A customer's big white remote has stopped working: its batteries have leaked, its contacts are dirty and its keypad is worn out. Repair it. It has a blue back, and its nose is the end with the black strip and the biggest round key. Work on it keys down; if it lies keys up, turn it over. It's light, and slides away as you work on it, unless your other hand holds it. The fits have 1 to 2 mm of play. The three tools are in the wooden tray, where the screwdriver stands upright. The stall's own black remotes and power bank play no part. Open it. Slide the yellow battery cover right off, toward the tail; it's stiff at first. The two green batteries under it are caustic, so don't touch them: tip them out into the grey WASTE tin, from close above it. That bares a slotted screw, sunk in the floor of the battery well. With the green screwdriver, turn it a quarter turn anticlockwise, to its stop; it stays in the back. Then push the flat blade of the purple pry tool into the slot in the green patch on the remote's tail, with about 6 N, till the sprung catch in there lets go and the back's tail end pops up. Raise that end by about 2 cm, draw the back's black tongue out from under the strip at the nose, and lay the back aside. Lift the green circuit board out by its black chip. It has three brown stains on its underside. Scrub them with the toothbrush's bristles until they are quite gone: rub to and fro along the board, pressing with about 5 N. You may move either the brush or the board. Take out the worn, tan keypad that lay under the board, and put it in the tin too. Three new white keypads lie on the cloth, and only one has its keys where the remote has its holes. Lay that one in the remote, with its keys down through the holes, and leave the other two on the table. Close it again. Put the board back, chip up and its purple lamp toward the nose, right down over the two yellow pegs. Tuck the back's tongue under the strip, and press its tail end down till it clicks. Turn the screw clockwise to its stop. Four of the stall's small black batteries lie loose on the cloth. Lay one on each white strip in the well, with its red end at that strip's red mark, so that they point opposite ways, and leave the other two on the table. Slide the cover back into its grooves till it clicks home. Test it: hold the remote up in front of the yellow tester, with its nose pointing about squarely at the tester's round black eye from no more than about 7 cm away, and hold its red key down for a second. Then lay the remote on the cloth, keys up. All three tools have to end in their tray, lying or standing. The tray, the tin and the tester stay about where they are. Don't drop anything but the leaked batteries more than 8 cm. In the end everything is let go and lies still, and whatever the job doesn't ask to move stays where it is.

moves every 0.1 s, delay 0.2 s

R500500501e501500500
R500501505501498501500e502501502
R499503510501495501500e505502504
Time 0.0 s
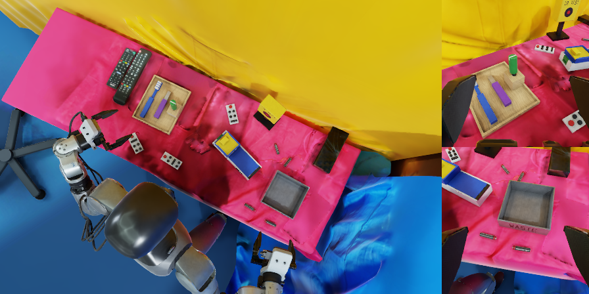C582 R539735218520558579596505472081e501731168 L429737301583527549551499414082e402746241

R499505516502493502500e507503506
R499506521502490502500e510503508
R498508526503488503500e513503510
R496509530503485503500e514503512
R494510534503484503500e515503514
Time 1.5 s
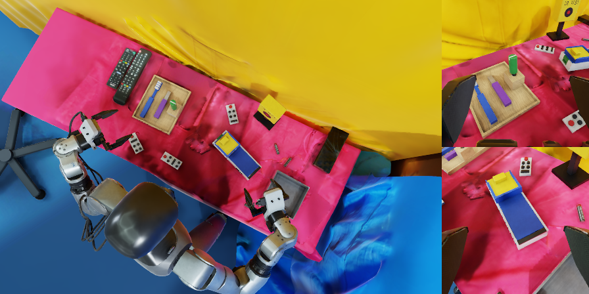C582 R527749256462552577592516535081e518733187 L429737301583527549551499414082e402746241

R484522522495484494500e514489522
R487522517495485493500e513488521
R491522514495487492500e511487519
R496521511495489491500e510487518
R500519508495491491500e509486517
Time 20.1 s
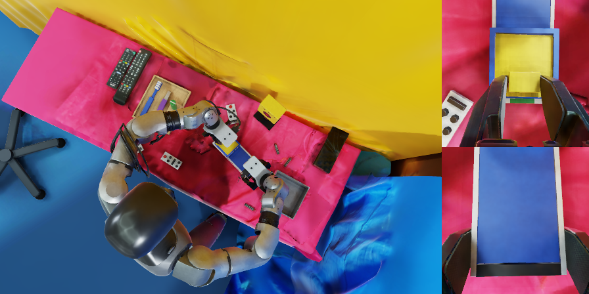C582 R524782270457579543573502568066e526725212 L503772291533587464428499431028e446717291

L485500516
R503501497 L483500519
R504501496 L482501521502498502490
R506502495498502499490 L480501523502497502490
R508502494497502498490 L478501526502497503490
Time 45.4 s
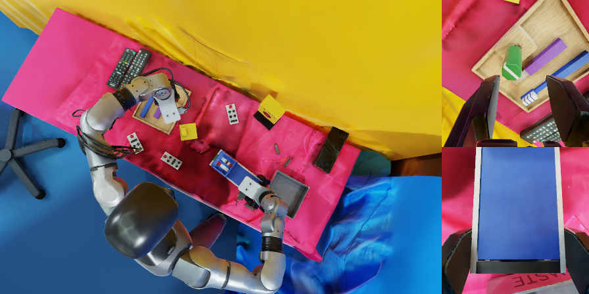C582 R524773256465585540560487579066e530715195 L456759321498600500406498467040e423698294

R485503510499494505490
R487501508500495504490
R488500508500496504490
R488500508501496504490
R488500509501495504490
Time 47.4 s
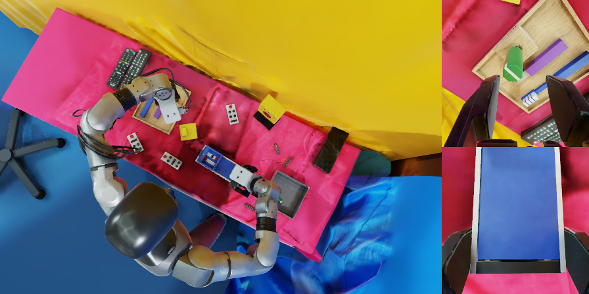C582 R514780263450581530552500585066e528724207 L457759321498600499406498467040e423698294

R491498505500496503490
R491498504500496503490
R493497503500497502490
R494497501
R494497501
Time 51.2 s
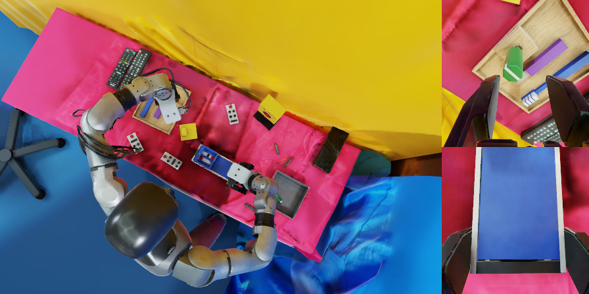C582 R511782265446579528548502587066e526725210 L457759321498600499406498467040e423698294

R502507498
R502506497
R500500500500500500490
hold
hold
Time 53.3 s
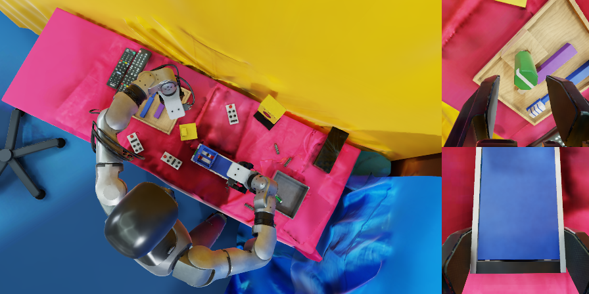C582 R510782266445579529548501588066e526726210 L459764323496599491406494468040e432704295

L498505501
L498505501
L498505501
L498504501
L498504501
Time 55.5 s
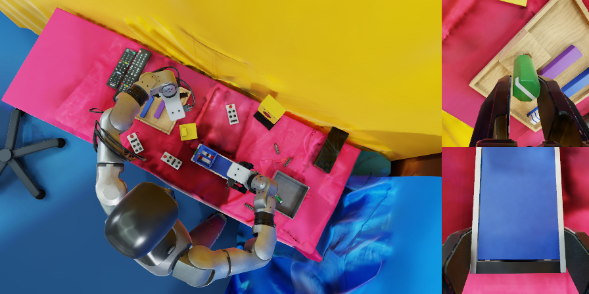C582 R510782266445579529548501588066e526726210 L459767323496600491406493468020e433705295

L500500500500500500481
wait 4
L500487501
L500474502
L500465502
L500465501
L500460500
L500455499
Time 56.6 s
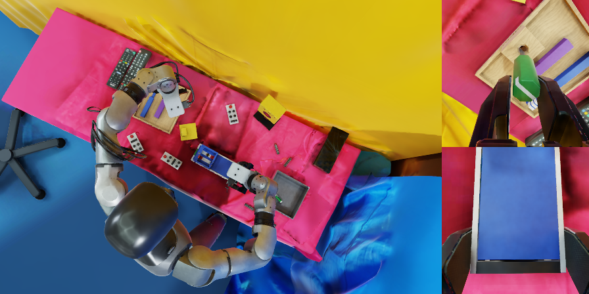C582 R510782266445579529548501588066e526726210 L459759324496600492406494468020e432701295

L499469500
L499486499
L499498499
hold
hold
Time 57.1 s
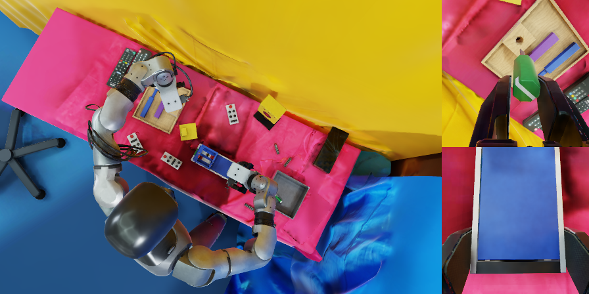C582 R510782266445579529548501588066e526726210 L459746324496600491406493468020e432696294

L506500498501505500490e502499500
L523503490504518499490e509499500
L544507478507538499490e519497499
L563510460509557498490e528496497
L568512441508569497490e533496494
L559513424505576497490e532495491
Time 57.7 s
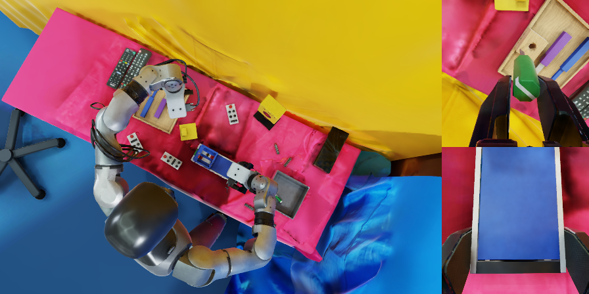C582 R510782266445579529548501588066e526726210 L468747320495600497400495494020e436695294

L543513416502577498490e531495489
L524512419500571501490e528495488
L508510434499558503490e523496489
L500507456499538503490e515498492
L498503480499519502490e507499496
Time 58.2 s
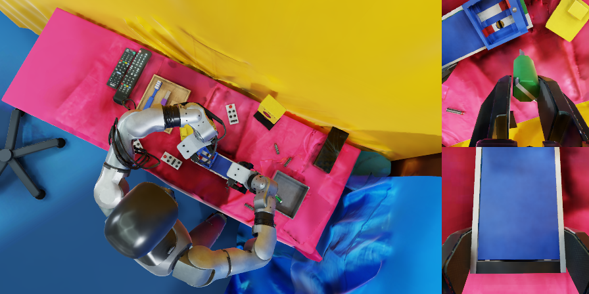C582 R510782266445579529548501588066e526726210 L490754285499600503455497589020e450694290

L500501493500507500490
L501499498
L501499499
L501499499
hold
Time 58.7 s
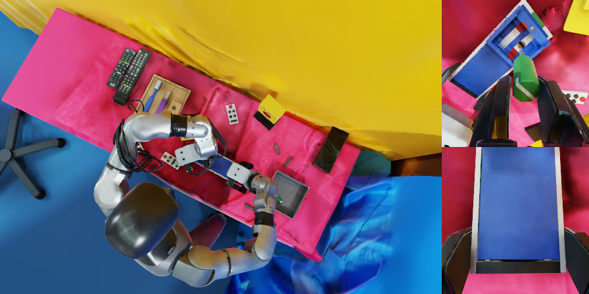C582 R510782266445579529548501588066e526726210 L489755280498600503470497595020e453693288

hold
L502499500
L502499500
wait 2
L500501501499500500490
L499503502
L497505502498501501490
L496506502
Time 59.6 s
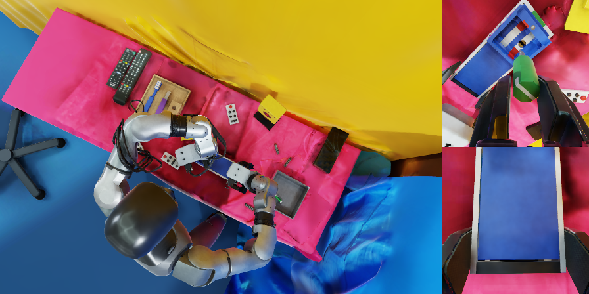C582 R510782266445579529548501588066e526726210 L489754280499600503470497595020e453693288

L496505502498501501490
L497505501
L498506500
L498507500
L499507500
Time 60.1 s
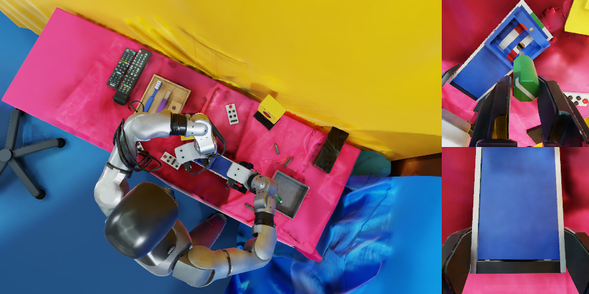C582 R510782266445579529548501588066e526726210 L488756281498600501471498596020e453695289

L499505499
L499505499
L499506499
L499508498
L499507498
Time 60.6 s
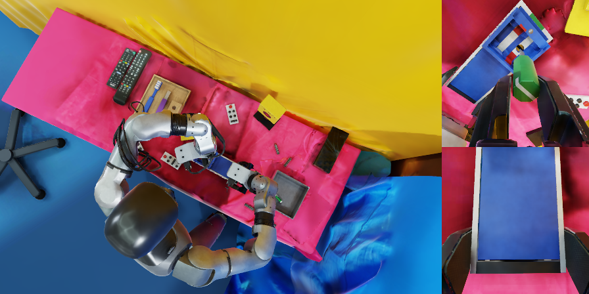C582 R510782266445579529548501588066e526726210 L488758281498600501471498596020e453696289

L499506498
L499504498
L499503498
L499502497
L499502498
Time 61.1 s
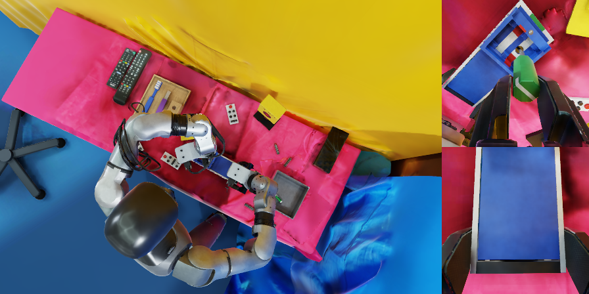C582 R510782266445579529548501588066e526726210 L488759282498600501471498596020e453697289

L499502498
L499502498
L499502498
L499502498
L499502498
L499502498
L499502498
L499502498
L499502498
L499502498
L499502498
L499502498
L499501498
L499501498
L499501498
L499501498
L499501498
L499501498
L499501498
hold
hold
L499502498
L498502498
L498501499
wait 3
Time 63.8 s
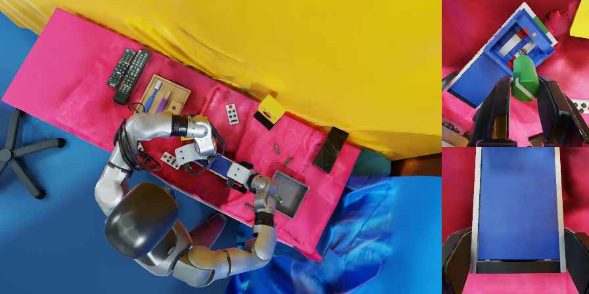C582 R510782266445579529548501588066e526726210 L488760280498600500472499596020e453698289

L500500502
L500500503
L500500502
L500500502
hold
hold
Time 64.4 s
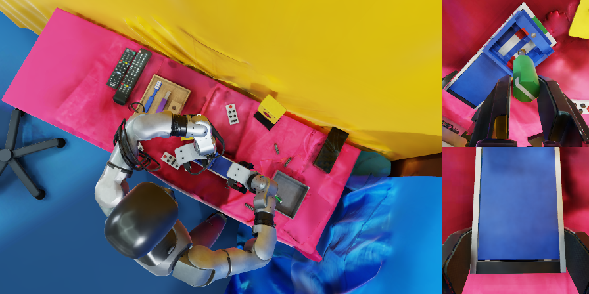C582 R510782266445579529548501588066e526726210 L488760281498600500471499596020e453698289

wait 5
L502500501
L504501501
L503501500
L502501498
hold
hold
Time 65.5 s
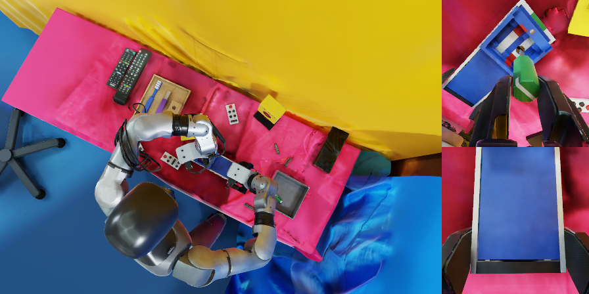C582 R510782266445579529548501588066e526726210 L489760282498600501471499596020e453698289

hold
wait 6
L499501499500500499490
L499501499500500497490
L499502500
L500502501
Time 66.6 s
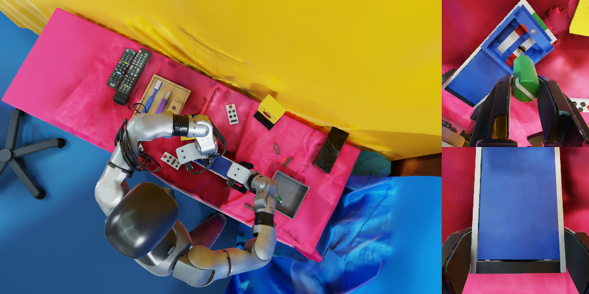C582 R510782266445579529548501588066e526726210 L489761281498600500471499596020e453698289

L500503501
L500503501
L500504501
L500503501
L500503501
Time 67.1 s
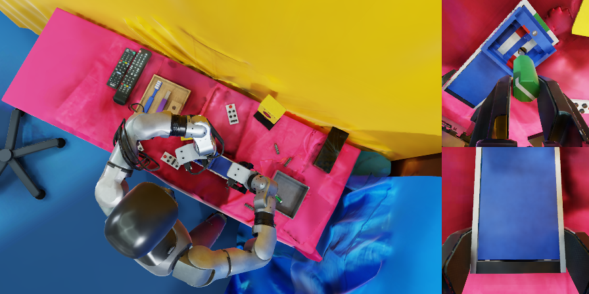C582 R510782266445579529548501588066e526726210 L488762281500600500471500596020e452699290

L500503501
L500503500
hold
hold
hold
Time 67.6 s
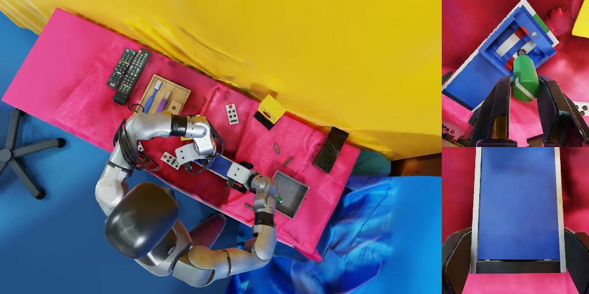C582 R510782266445579529548501588066e526726210 L488763281500600500471500596020e452700290

hold
L500500500500492500490
L501501500500483500490
L500503500499476501490
L500504500499475501490
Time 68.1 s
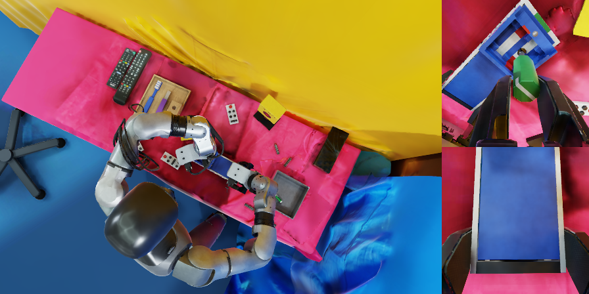C582 R510782266445579529548501588066e526726210 L488763281500600501467499594020e452700290

L500504500499475500490
L500503500499474500490
L500503500499474500490
L500503499498474500490
L500503499498474500490
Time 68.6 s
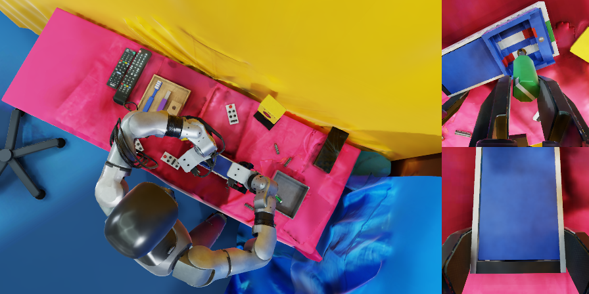C582 R511782266445579529548501588066e526726210 L488763281500600501438499578020e449699291

L500503499498474500490
L500503500498474500490
L500502500498474500490
L501502500498474500490
L501502500499474500490
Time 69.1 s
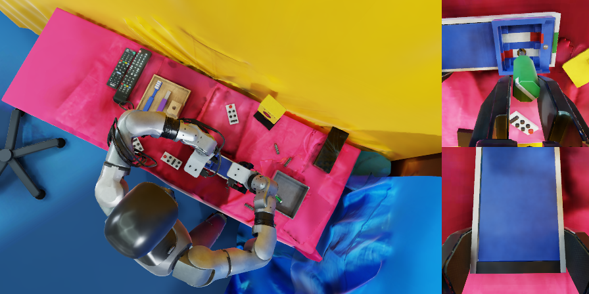C582 R511782266445579529548501588066e526726210 L488763281499600500414499550020e447699292

L501502500499474500490
L501502500499474499490
L501501500499475499490
L501501500499475499490
L501501500499475499490
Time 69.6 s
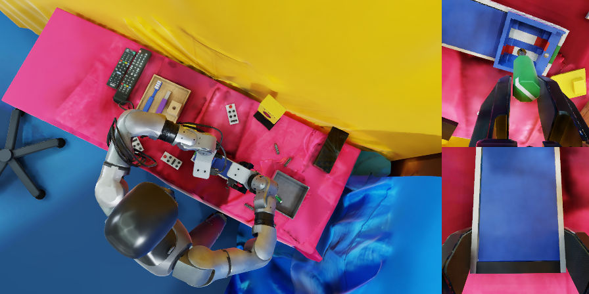C582 R511782266445579529548501588066e526726210 L488763281498600499401498516020e447699292

L501502500499475499490
L502502500499475499490
L502501499499475499490
L502501500500476499490
L501501500500476499490
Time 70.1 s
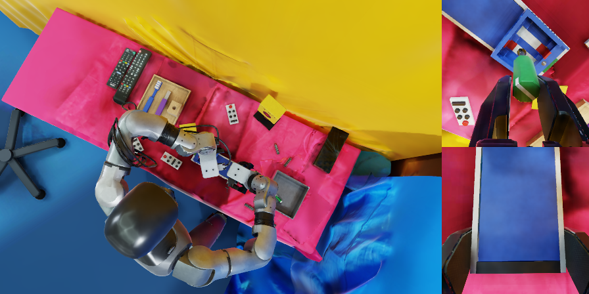C582 R511782266445579529548501588066e526726210 L488763281498600498402498478020e447700292

L502501500500476499490
L502501500500476499490
L502501501500484499490
L502500501500492499490
L500500500500500500490
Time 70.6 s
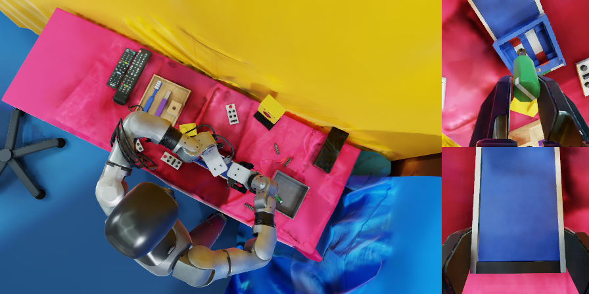C582 R511782266445579529548501588066e526726210 L488763281499600498416498446020e449702291

L500500500500500500490
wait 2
L500500500500507500490
L500500500500514500490
L500494500500513500490
L500488501501507499490
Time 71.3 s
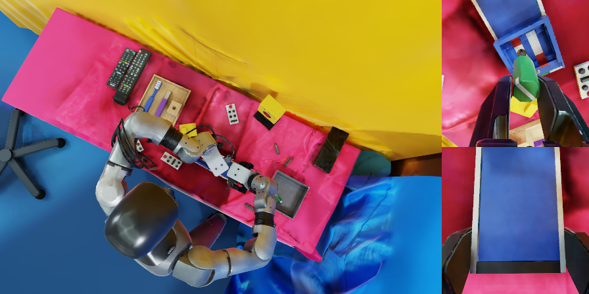C582 R511782266445579529548501588066e526726210 L488763281499600498416498446020e450702291

L500477501
L500470501
L500477500
L499489500
L500496500
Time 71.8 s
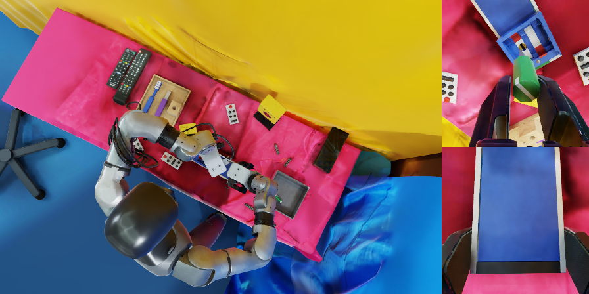C582 R511782266445579529548501588066e526726210 L488756281500600499411499454020e448697291

L501497501
L501497501
L501497501
L501497501
L501497501
L501497501
L501497502
L501497502
L501497502
L501497502
L501497502
L501498501
L501498501
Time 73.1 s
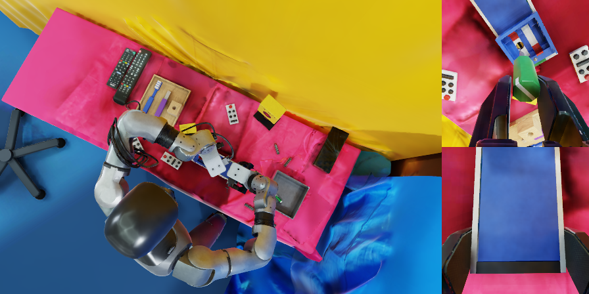C582 R511782266445579529548501588066e526726210 L488755281499600498411498454020e448696291

L501498501
L501498501
L501498501
L501498501
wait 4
L500482500
L500465500
L499471499
L498489498
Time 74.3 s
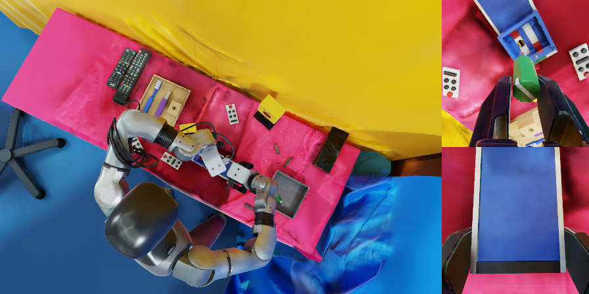C582 R511782266445579529548501588066e526726210 L488751281500600499411500454020e448694291

L499500498
L500501499
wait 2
L500501502e499501501
L500502510498499499490e494503503
L499504521497498496490e486506506
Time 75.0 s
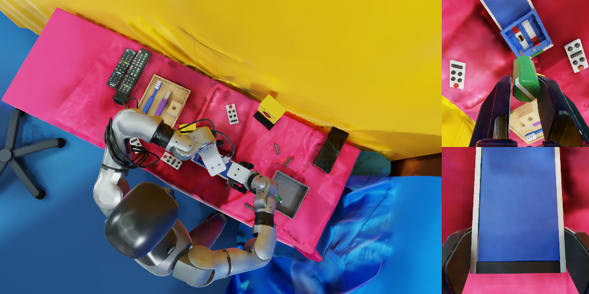C582 R511782266445579529548501588066e526726210 L488745281500600499411499454020e445691291

L495507535498497495490e478510509
L488510544500496494490e472512509
L480512552502496495490e468513508
L469514555503497497490e465512505
L460516554504498499490e465511502
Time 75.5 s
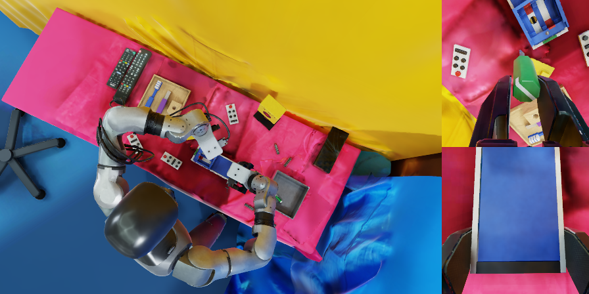C582 R511782266445579529548501588066e526726210 L486747294507600496414504449020e438693293

L451517550504498502490e465510500
L447517542504498505490e469509497
L448515533503499506490e473506496
L455511523502500506490e479504495
L469509513501501505490e486503497
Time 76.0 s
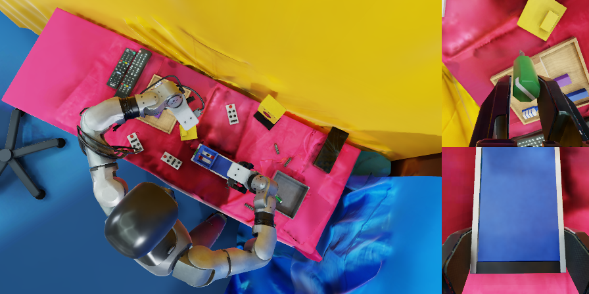C582 R511782266445579529548501588066e526726210 L467753316507600502418507443020e423697293

L484506504500501503490e494502498
L494504500
L497503499
L498503499
L498503499
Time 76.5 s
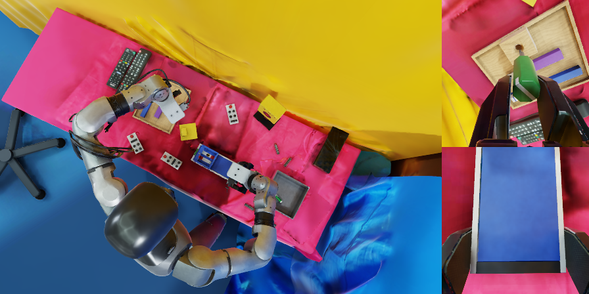C582 R511782266445579529548501588066e526726210 L457755320503600504417505444020e418698292

L498503499
L498503499
L498503499
L498502499
L498502499
L499502499
L499502499
L499502499
L499502499
L499502499
L499502499
L499502499
L499502499
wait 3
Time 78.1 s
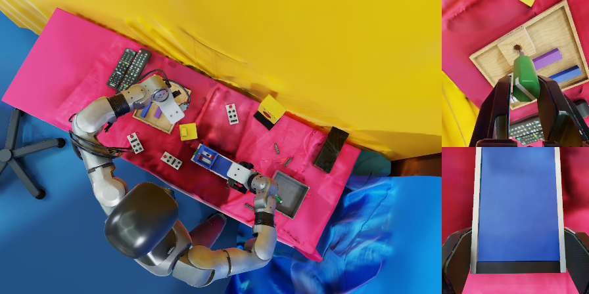C582 R511782266445579529548501588066e526726210 L457756320502600503417504444020e418698292

hold
L501501501
L502503502
L503503503
L504503503
L503502503
L502501502
hold
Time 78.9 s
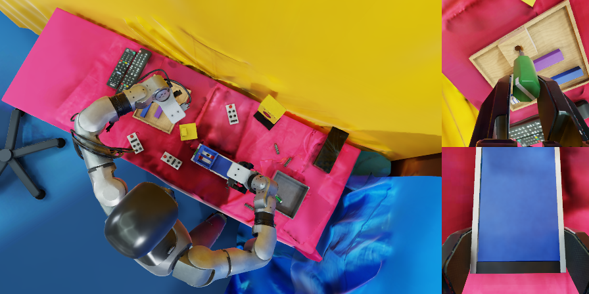C582 R511782266445579529548501588066e526726210 L457757321502600503417503444020e419699293

hold
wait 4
L501502500
L501503500
L500505500
L499505500
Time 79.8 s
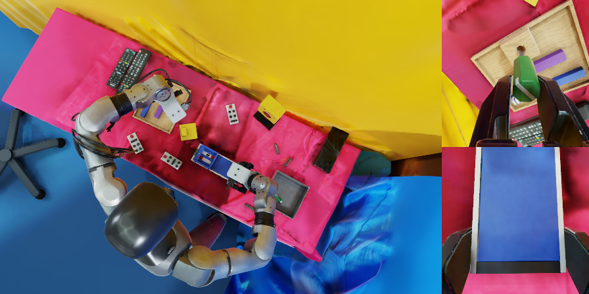C582 R511782266445579529548501588066e526726210 L458758321502600503417503444020e419699293

L499504500
L500504501
L500505501
L500506500
L499505500
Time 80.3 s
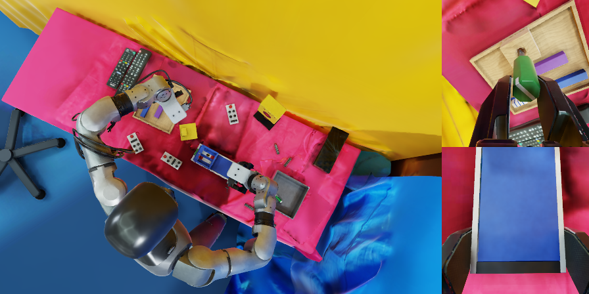C582 R511782266445579529548501588066e526726210 L458759321502600503417503444020e420700293

L499504500
L500504501
L500505501
L500505501
L499505500
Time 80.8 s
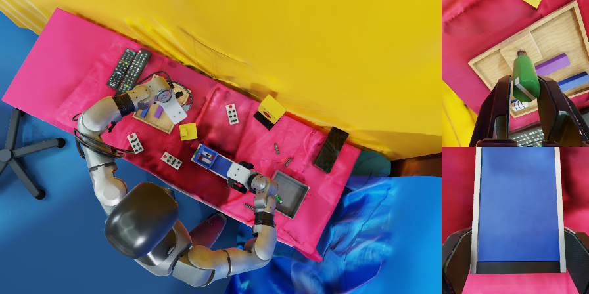C582 R511782266445579529548501588066e526726210 L458761321502600503417503444020e420701293

L499504500
L499504500
L500505500
L500505501
L500505501
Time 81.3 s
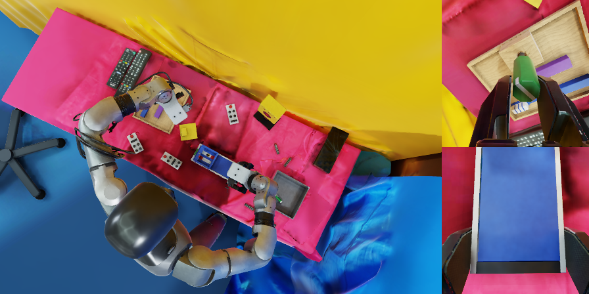C582 R511782266445579529548501588066e526726210 L458763321502600503417503444020e421701294

L499504501
L499504500
L499505500
L500505501
L500506501
